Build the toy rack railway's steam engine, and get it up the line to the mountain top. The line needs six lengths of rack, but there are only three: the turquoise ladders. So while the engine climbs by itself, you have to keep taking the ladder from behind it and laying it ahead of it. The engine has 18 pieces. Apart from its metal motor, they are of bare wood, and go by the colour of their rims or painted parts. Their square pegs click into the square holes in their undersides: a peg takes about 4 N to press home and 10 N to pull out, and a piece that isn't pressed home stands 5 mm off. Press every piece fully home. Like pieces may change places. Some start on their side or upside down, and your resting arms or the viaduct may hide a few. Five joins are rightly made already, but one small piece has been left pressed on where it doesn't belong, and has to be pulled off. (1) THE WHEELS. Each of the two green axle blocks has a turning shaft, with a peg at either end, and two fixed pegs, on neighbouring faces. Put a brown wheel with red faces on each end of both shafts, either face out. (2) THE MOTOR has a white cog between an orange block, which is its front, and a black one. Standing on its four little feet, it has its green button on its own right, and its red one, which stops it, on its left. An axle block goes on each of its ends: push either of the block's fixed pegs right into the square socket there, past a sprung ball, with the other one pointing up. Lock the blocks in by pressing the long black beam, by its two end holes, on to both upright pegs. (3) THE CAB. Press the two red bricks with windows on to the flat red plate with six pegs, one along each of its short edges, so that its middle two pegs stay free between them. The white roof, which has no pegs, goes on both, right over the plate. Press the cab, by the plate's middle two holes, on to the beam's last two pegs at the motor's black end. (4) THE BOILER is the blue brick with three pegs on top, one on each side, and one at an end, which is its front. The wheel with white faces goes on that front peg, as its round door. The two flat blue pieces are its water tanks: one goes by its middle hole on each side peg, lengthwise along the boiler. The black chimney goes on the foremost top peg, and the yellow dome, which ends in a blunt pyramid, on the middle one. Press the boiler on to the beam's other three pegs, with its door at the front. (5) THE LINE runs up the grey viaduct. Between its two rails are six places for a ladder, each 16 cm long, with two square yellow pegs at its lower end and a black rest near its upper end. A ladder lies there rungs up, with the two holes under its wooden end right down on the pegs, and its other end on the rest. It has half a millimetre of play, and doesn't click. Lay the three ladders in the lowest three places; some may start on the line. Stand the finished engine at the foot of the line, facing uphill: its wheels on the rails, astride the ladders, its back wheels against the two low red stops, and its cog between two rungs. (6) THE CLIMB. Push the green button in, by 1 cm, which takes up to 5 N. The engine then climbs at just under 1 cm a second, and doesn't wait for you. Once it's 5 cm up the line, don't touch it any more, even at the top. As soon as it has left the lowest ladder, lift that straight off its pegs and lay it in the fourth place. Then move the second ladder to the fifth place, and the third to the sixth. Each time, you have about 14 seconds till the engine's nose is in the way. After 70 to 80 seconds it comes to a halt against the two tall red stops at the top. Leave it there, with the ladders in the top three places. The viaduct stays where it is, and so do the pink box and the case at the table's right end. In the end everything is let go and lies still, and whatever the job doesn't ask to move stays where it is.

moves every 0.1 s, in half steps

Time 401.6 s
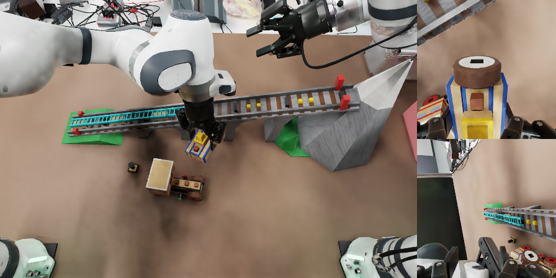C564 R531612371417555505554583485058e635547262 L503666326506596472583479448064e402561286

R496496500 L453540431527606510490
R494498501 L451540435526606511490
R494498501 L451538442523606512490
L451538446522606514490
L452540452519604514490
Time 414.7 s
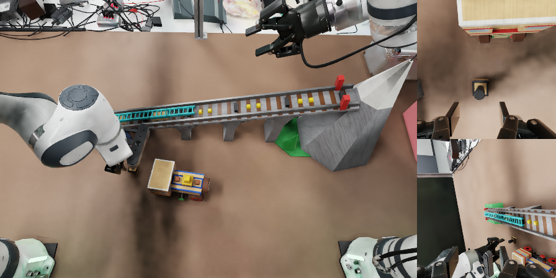C564 R531612371417555505554583486058e634547263 L441693325499600501481501402055e383547261

L514502504
L512500500
L508498498
L504498498
L499498497
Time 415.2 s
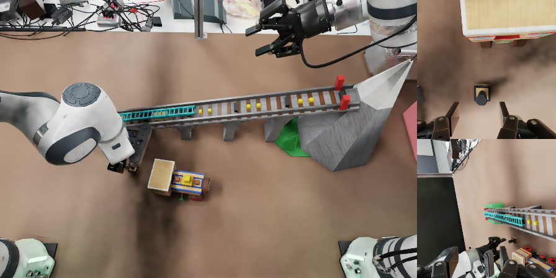C564 R531612371417555505554583486058e634547263 L443694325501600500480500402055e384548263

L497498498
L496498500
L496498500
L496498500
L497498498
L497498498
L497498498
L497498498
L497514498
L497532498
L497554498
L497574501
L499584502
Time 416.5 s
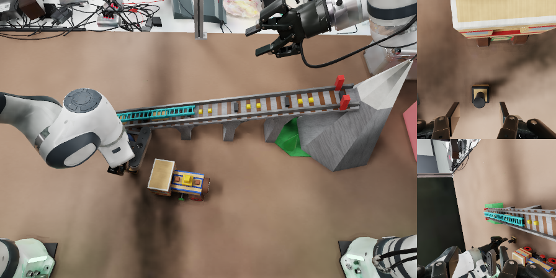C564 R531612371417555505554583486058e634547263 L442699325500600501479501402055e385549267

L502588504
L505576503
L510564504
L514544504
L516530505
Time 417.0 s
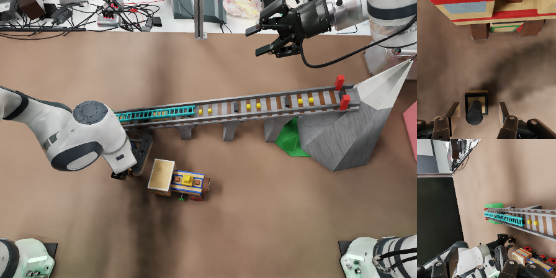C564 R531612371417555505554583486058e634547263 L441710324500600499479499402055e387553278

L515518507
L513512506
L510510506
L510510506
L510510506
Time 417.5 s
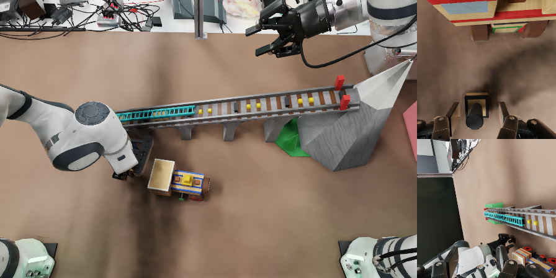C564 R531612371417555505554583486058e634547263 L441711324500600499479500402055e388553280

L511510505
L510510504502498501460
L508508502500498500460
L504506500500498500460
L502502501500498500463
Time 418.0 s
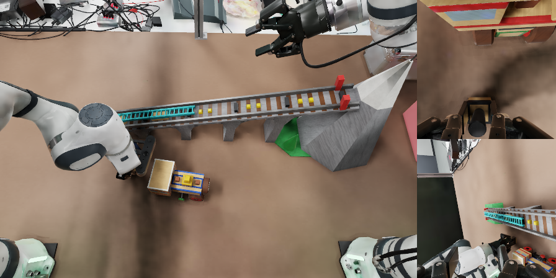C564 R531612371417555505554583486058e635547263 L443712325500600500480500402031e389554281

L499500502500500500469
L500500500500500500469
L500500500500500500469
hold
L500490500
L500480500
L500460500
L497440498
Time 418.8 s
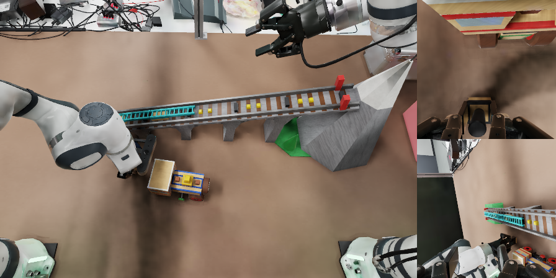C564 R531612371417555505554583486058e635547263 L444711325501600500481500402031e388554280

L494412494
L487388494
L495358490
L502338485
L531328472
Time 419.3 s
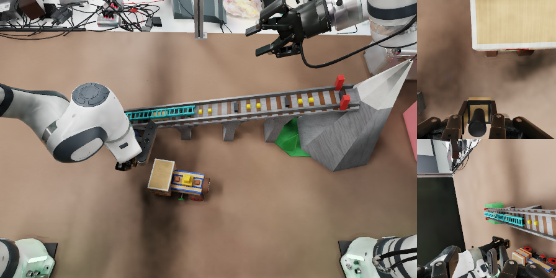C564 R531612371417555505554583486058e635547263 L447693326501600500483500402031e385549266

L557324460502502501490
L592340446
L617360436499500497490
L637392430
L654420426493496496490
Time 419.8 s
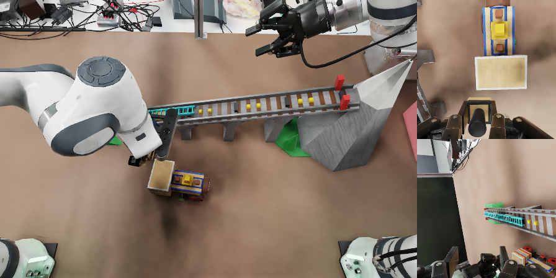C564 R531612371417555505554583486058e635547263 L467666319502600504483504402031e383547251

L661460425492494498490
L668496430491494499490
L651550442490496501490
L635588449487498502490
L596608466487498499490
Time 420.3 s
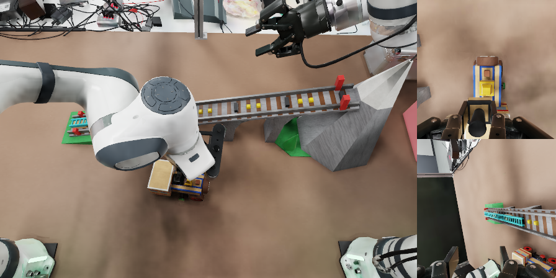C564 R531612371417555505554583486058e635547263 L494668308503600504486504401031e391550264

L569610476489500498490
L539582486491500499490
L519552493
L508518498
L506496499
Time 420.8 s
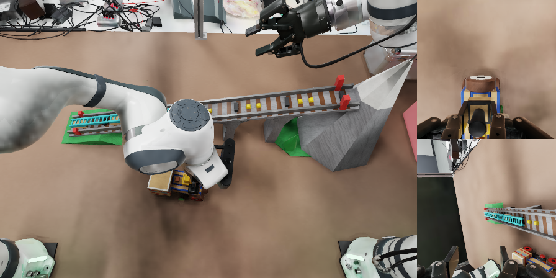C564 R531612371417555505554583486058e635547263 L500684306503600498487499401031e400557279

L503484499
L502484497
L499484497
L498486496
L497488498
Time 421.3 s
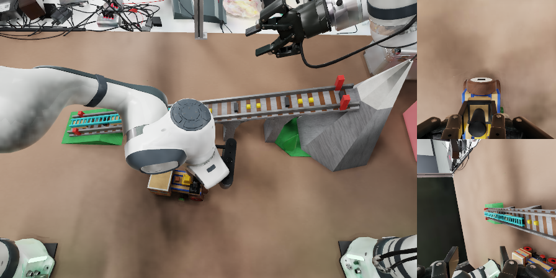C564 R531612371417555505554583486058e635547263 L501684306504600498486499401031e400557279

L495488497
L494490499
L491492499
L492494498
L492498498
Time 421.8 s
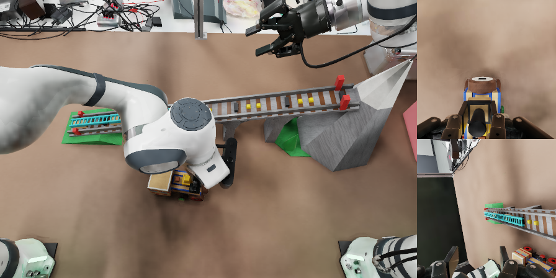C564 R531612371417555505554583486058e635547263 L501682307503600500486500401031e399556278

L495500497
L496502495
L498504496
L498504496
L499502497
hold
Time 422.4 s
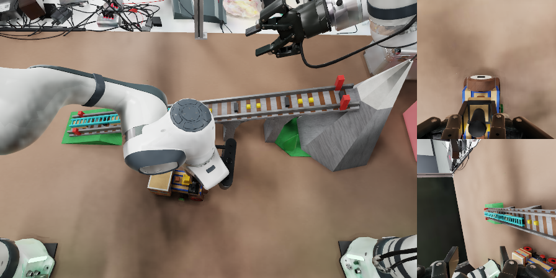C564 R531612371417555505554583486058e635547263 L500682306503600500486500401031e399556278

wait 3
L500512500502500501490
L500524500502500504490
L500528500
L503530502
L508530502
L509530505
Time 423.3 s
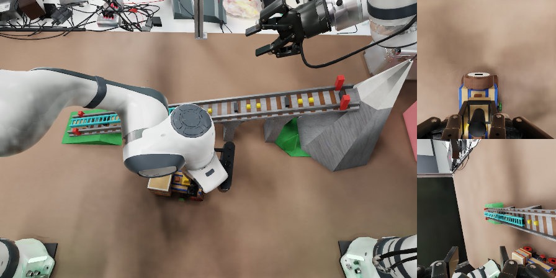C564 R531612371417555505554583486058e635547263 L499684305501600500487501401031e400556278

L510528506
L512528507
L515524507
L515522507
L515520507
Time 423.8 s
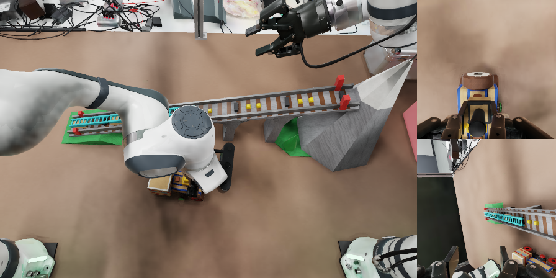C564 R531612371417555505554583486058e635547263 L499686305500600500487500401031e400557279

L515518507
L515518507
L515518507
L513516506
L511514505
L510514504
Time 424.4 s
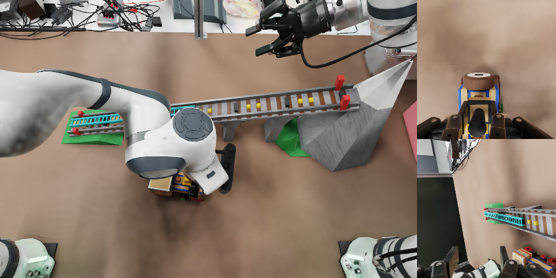C564 R531612371417555505554583486058e635547263 L500686306501600501486502401031e401557279

L507516504
L503516507
L499516506
L499516506
L499516506
L497516505
L496516507
L496516507
L496516507
L496514507
L496514507
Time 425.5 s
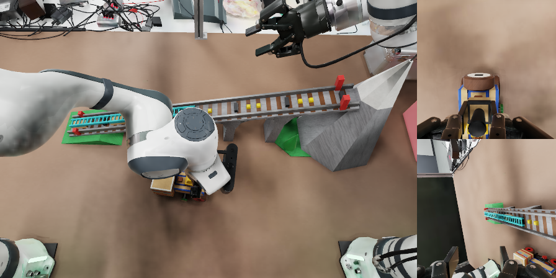C564 R531612371417555505554583486058e635547263 L501686305502600501486501401031e401558279

L494514506
L494514506
L493514507
L491514506
L490502508497500498490
L489490510496500495490
L489486510496500495490
L489480510496500495490
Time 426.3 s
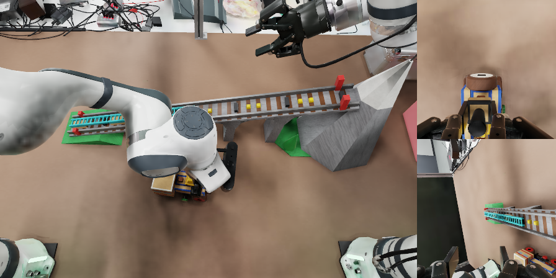C564 R531612371417555505554583486058e635547263 L502686307503600501487502401031e401558280

L487482502
L490482494
L489482491496504500490
L489482491496504500490
L487484490496504500490
L487488490496504500490
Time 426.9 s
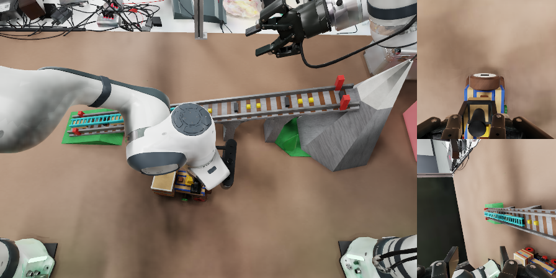C564 R531612371417555505554583486058e635547263 L502686307504600501487501401031e401558280

L486494492
L487500494
L487504494
L489508495
L489510495
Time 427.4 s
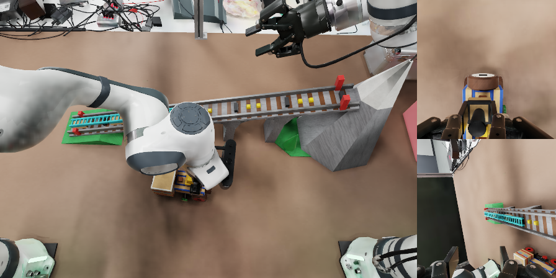C564 R531612371417555505554583486058e635547263 L502686307504600500487500401031e400558280

L489514495
L489516495
L488518497
L488518497
L488518497
L488518497
L488518497
L488518497
L488518497
L488518497
L488518497
L488518497
L488516497
L488516497
L488516497
L488516497
L494502499
L502486501500500500490
L500478500
L498470499
L498470496500502504490
L494470494501502506490
L494472494502502508490
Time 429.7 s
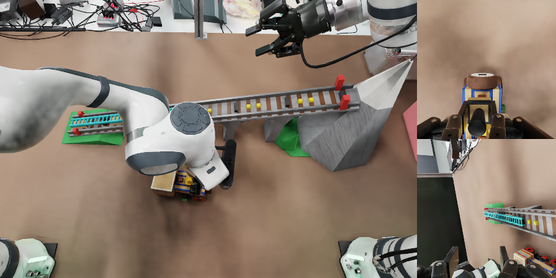C564 R531612371417555505554583486058e635547263 L501685307504600500487500401031e400557280

L494474494502502508490
L495476497503502507490
L497478498
L497478501
L497478501
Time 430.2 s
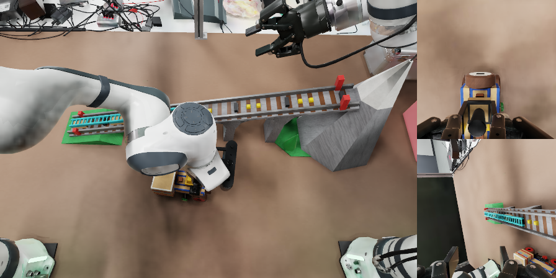C564 R531612371417555505554583486058e635547263 L501684306502600500486500401031e400557279

L497480501
L499486502
L500492500
hold
hold
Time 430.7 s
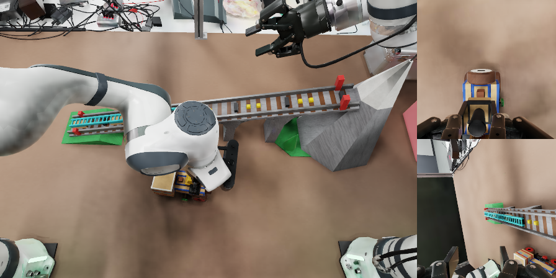C564 R531612371417555505554583486058e635547263 L501682306501600502485502401031e400556277

L503506499
L503506499
L503506499
L503506499
L503506499
L503506499
L503506499
L503506499
L503504499
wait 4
L508502502
L513506501498500496490
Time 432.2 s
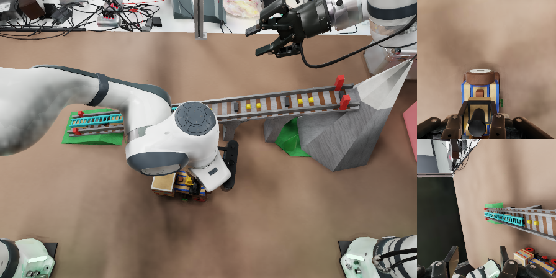C564 R531612371417555505554583486058e635547263 L501682306501600501485501401031e400557278

L518510502
L521514501499500494490
L516514501
L511514502
L505510503
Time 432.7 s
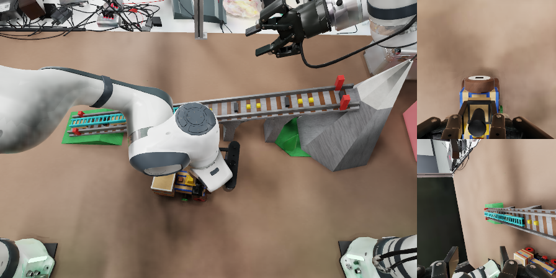C564 R531612371417555505554583486058e635547263 L503685305503600499486500401031e401558280

L504504505
L504500505
L504498505
L504498505
L504500505
L501500506
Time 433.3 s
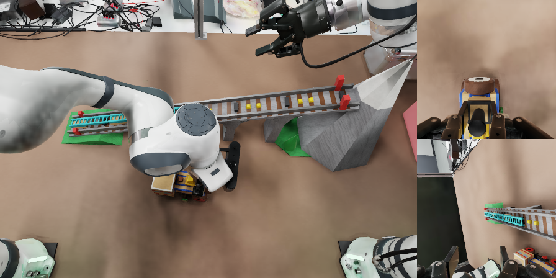C564 R531612371417555505554583486058e635547263 L503685306503600499485500401031e401558280

L501500506
hold
hold
L500502500
L498506499
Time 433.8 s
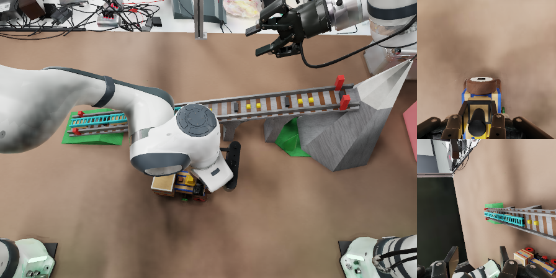C564 R531612371417555505554583486058e635547263 L504685306503600500485501401031e402558280

L498510499
L498514499
L497516498
L497516498
L497512498
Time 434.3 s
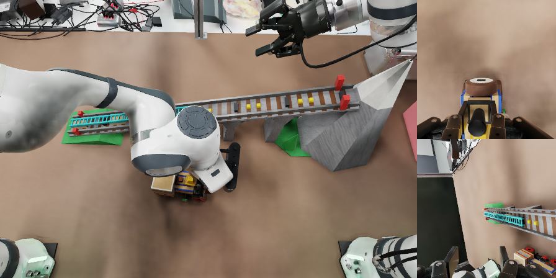C564 R531612371417555505554583486058e635547263 L504687306503600500485501401031e402559281

L497510498
L497506498
L497506498
L497506498
L497506498
L497506498
L495506497
L495506497
L495506497
L495506497
L495506497
L495506497
L495506497
L495506497
L495514497
L493522496499500502490
L491530495
L491538492496500502490
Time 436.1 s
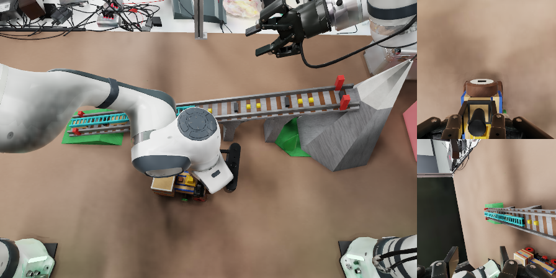C564 R531612371417555505554583486058e635547263 L504687306504600501485502401031e403559281

L489542491
L487546490493500503490
L487546490493500503490
L487546490493500503490
L486546492493500503490
L485546491495500504490
L487538494495500504490
